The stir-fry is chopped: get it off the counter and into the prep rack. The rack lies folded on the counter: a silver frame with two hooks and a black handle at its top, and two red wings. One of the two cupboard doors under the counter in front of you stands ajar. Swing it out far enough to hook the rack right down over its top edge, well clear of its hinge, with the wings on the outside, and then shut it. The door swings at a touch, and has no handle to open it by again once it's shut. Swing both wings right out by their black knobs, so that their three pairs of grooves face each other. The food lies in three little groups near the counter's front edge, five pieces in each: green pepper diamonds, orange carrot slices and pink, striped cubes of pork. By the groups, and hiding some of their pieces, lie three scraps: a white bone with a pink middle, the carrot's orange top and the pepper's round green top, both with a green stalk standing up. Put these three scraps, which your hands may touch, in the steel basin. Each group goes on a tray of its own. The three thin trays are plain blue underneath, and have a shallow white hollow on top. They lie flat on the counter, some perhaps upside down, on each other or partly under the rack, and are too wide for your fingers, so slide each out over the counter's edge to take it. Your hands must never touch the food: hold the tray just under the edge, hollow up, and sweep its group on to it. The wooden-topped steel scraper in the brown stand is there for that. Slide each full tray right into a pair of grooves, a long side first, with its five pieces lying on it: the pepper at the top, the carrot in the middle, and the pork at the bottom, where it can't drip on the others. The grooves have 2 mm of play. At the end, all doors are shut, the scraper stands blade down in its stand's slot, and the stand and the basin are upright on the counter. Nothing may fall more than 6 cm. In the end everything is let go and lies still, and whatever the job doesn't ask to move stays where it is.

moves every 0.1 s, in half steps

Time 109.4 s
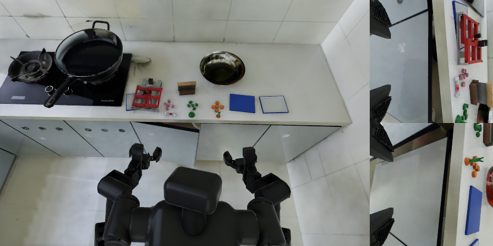C563 R567758345491559580599498512082e589746226 L454754350515555582598500482082e427747230

R466506521505482503493 L499492513
R430512544510464506493 L499484528497500501500
R397528556512450507484 L497476538497498501500e513524600
R379532566513442510487 L497470543498498499500
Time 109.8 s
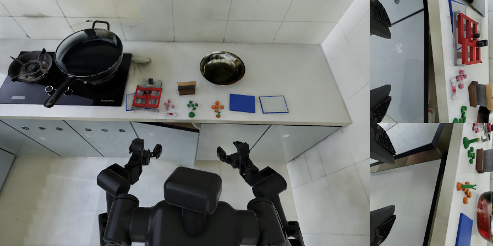C563 R552760354466550580592501539073e603740232 L454752354515557581598500482082e428750244

R374534570514438511481e566474598 L494468548496500500493
R379532573515438509486e538486613 L492464554494500501493e441476607
R394532564512446507485 L495462561494500501491e441468602
R409524556512456507490 L503464560496500500494
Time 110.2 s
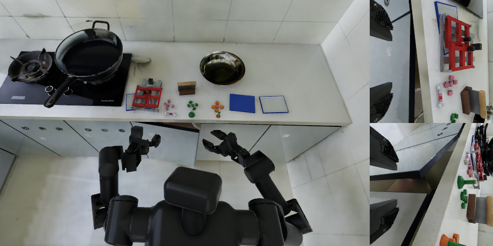C563 R529765368433539563569500572054e610738251 L452745364513560579599500484075e418744264

R451514533507476504494 L501454578492500502490
R484508511500494500500 L499440600489500503492e415400626
L495430614489500503489e422378630
L491434612488498504492
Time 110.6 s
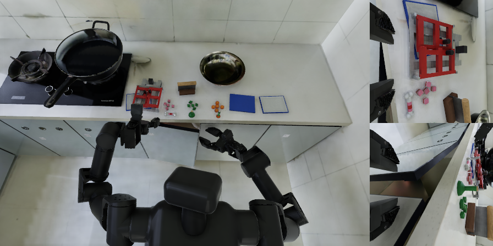C563 R525766371429538560564500576050e609739257 L452735384512567573599499485064e406727287

L495438614488498504491
L497440618488500504494e511386611
L498450621488500504492e525384600
L490456626490496505495
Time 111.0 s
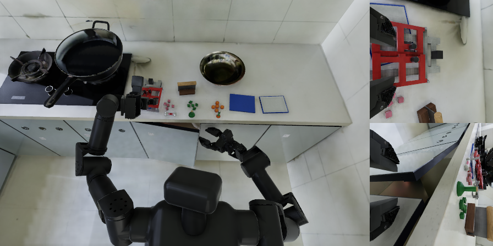C563 R525766371429538560564500577050e609739257 L451726407510574567599499486055e409706308

L498470598491498504495
L502478572494498501500
L498486560494498501500e524426534
L499490558493500503500e526418530
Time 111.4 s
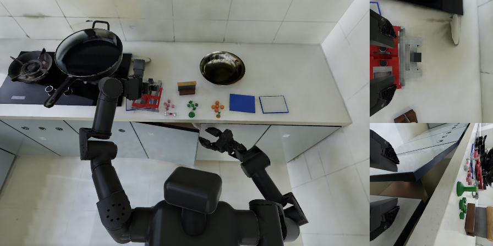C563 R525766371429538560564500577050e609739257 L451723422510577563599499486052e418691318

L493486561495498504500
L495486565495498504500
L499490539
L497490512
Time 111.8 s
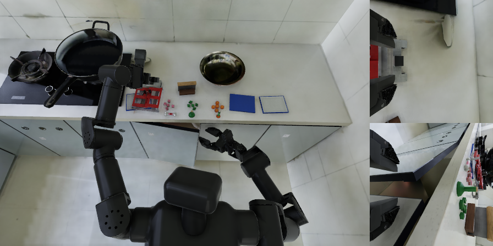C563 R524766371429538560564500577050e608739257 L451721432508579561599500487052e425679323

hold
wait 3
R479500503
R458500507
R443498505
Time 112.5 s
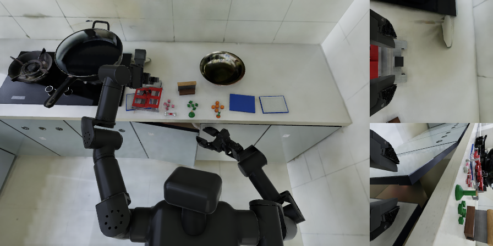C563 R519766371429538560565500576050e606740259 L450721432508579561599500487052e425678323

R444500503
R461500483
R477500465
R487502452500504500500
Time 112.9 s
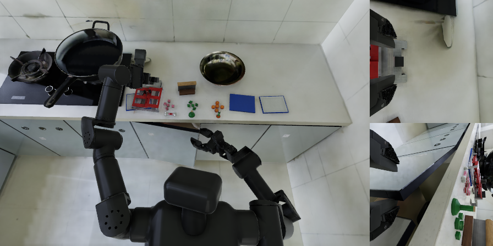C563 R513766368430537561565499576050e603742258 L450721432508579561599500487052e425678323

R488504448500506500500
R486504447499506502500
R486502451499508502500
R486502454500512500500
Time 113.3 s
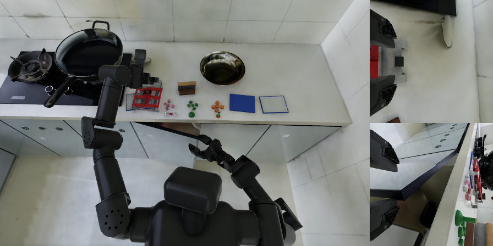C563 R511766360433537564569499573050e603743250 L450721432508579561599500487052e425678323

R483502452499512502500
R496502457497508501500
R512502465
R545498469
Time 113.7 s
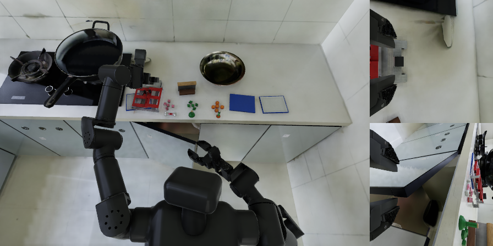C563 R511766351437538568573500568050e604741241 L450721432508579561599500487052e425678323

R565494467
R578480447
R582466428
R573466432
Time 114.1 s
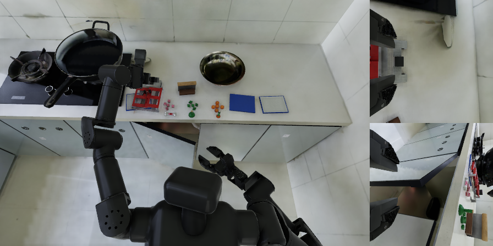C563 R526761340437538568573500568050e615730228 L450721432508579561599500487052e425678323

R561472444
R533486469
R514496490
hold
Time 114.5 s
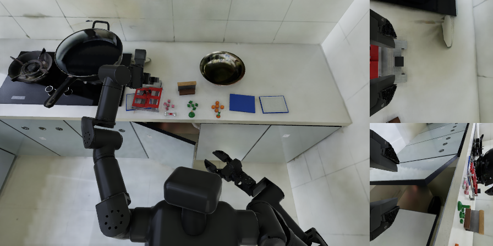C563 R532759335437538568573500568050e619722221 L450721432508579561599500487052e426678323

hold
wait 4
L500514507
L502526513
L499522509
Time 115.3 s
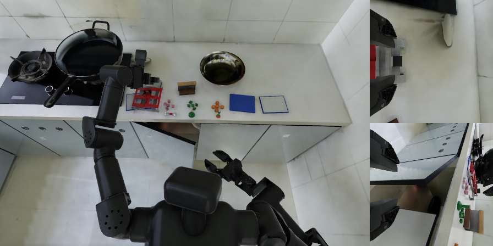C563 R532759335437538568573500568050e619722221 L451723433508579561599500487052e426679323

L500522507
L501522510
L499524509
L499516506e506492501
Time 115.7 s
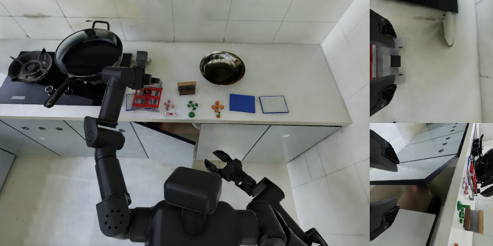C563 R532759335437538568573500568050e619722221 L451726435508579561599500487052e427679324

L500514504497500501492e506490501
L496510507499500502492
L496510510500500500494
L501512510
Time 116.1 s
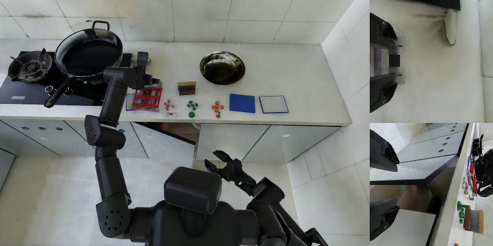C563 R532759335437538568573500568050e619722221 L451729436509580560599500486045e429678324

L499508506
L498502503502498501465
L499498502502498501465
L500500500500500500473
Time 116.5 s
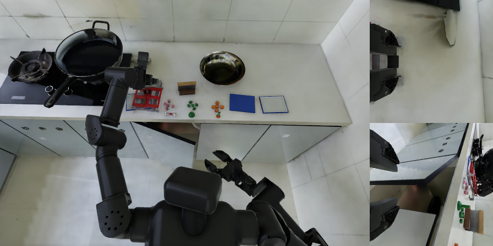C563 R532759335437538568573500568050e619722221 L451730436507580560599501487024e430678324

L498502499500500500487
L500502500500500500487
L500502500500500500487
hold
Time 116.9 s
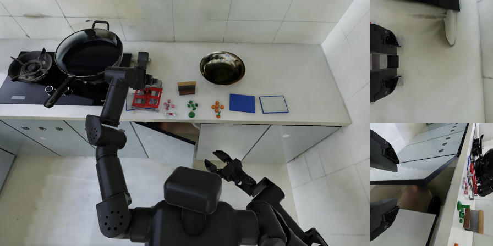C563 R532759335437538568573500568050e619722221 L451730436507580560599501487024e430678324

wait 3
L499484494
L498466487
L506446468511502497490
L511434455520504494490
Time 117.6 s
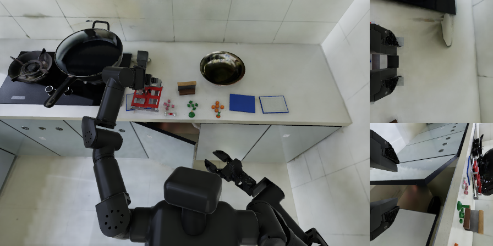C563 R532759335437538568573500568050e619722221 L452722432508577563599501487024e424681322

L514456443521506492490
L513472445522504495490
L517476447522504495490
L514476447519504495490
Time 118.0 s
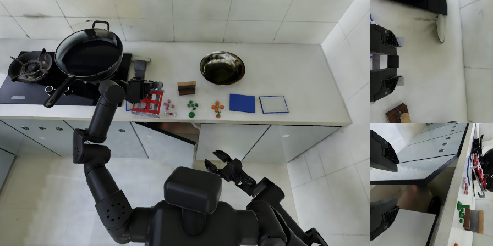C563 R532759335437538568573500568050e619722221 L455716421512566574599500484024e409695312

L526480424529504495490
L538486401539506491490
L548510384539508491490
L546518387539508494490
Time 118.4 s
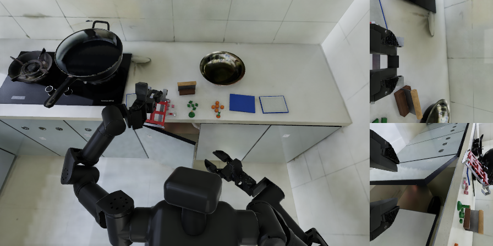C563 R532759335437538568573500568050e619722221 L463713403518544588598500480024e396709293

L552522386537508493490
L551526383536508492490
L553528384537508490490
L552530386536506492490e490542388
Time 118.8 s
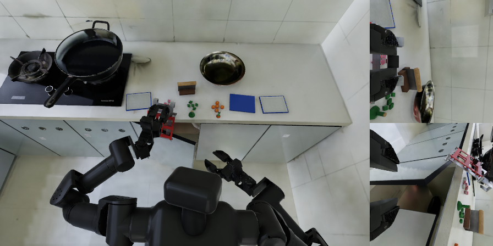C563 R532759335437538568573500568050e619722221 L473715382524515596597501475024e389717271

L546530399529506492490e503538408
L541528415522506490490
L538534420525506490490
L543548416531508488490
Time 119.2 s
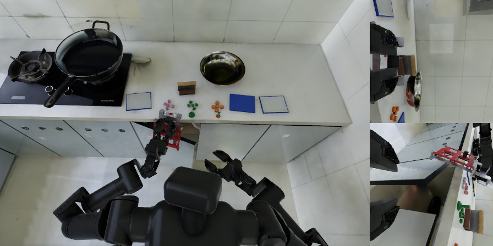C563 R532759335437538568573500568050e619722221 L479718367528495596596501472024e390723257

L539582418533508488490
L534602427537508485490
L528620440535508486490
L522620453533508488490e615584482
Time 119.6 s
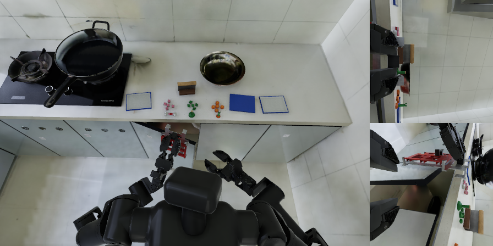C563 R532759335437538568573500568050e619722221 L486735352531467589594500467024e404737245

L516596467530506490490e609570506
L509574477524502491490
L505534492513500494490
L504510500
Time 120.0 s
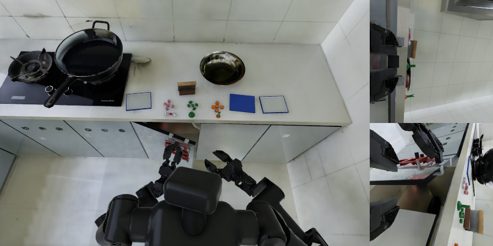C563 R532759335437538568573500568050e619722221 L488752347531452582593500464024e422748247

L501490503
L499492502
L500492500
L500492500
L500492500
L500494500
L499494502
L500494500
L500494500
L500496500
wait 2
L500496500
L500496500
hold
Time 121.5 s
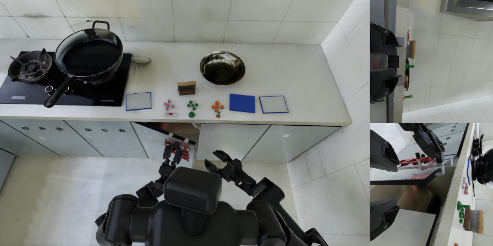C563 R532759335437538568573500568050e619722221 L488751347531451582593500464024e422748248

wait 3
L506502513
L510504525501498503490
L509502527
L508502521
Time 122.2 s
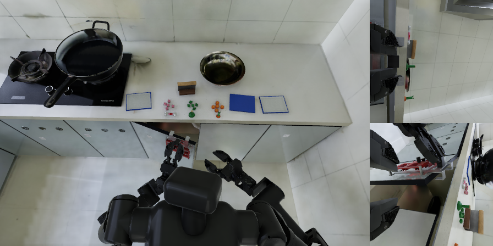C563 R532759335437538568573500568050e619722221 L490751351531451581594501465024e424749250

L506504520
L507504519498498499490
L504510512
L503514507
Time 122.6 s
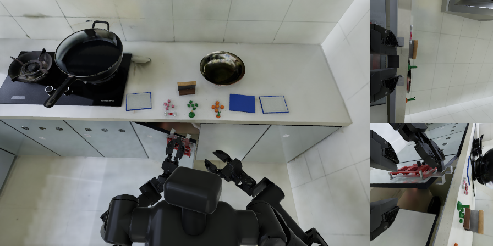C563 R532759335437538568573500568050e619722221 L491753354530451582594500466024e427750252

L501518503502498501490
L501518503
L500520504
L498518503503500499490
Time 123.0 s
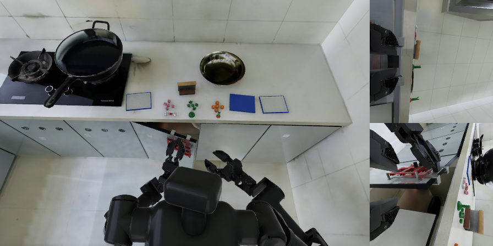C563 R532759335437538568573500568050e619722221 L491756354530450582594501466024e430751255

L499518502
L499518502503500499490
L499514502
L501514503503498499490
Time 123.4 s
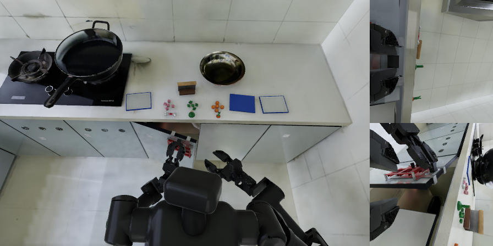C563 R532759335437538568573500568050e619722221 L491760354529449581594501466024e434752258

L498514503
L498514503501500498490
L496508502e503498525
L499504502e497498517
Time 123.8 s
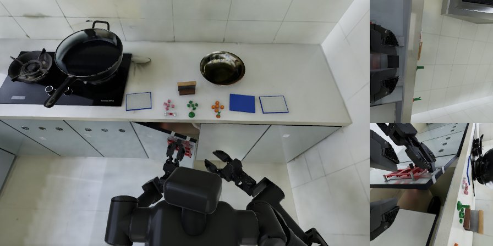C563 R532759335437538568573500568050e619722221 L491761354528447580594499467024e437752261

L502504501
hold
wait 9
L508502521500490500490
L517500541500482500490
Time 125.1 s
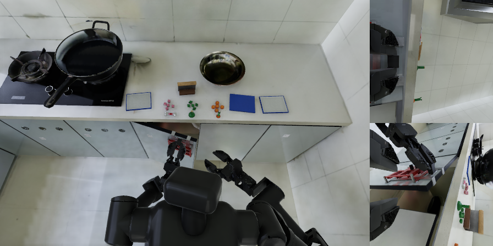C563 R532759335437538568573500568050e619722221 L492761355527447580595500468024e438752262

L521500560500476500490
L521500565500474500490
L519500568499472502490e553488563
L515500566499474502490e551480574
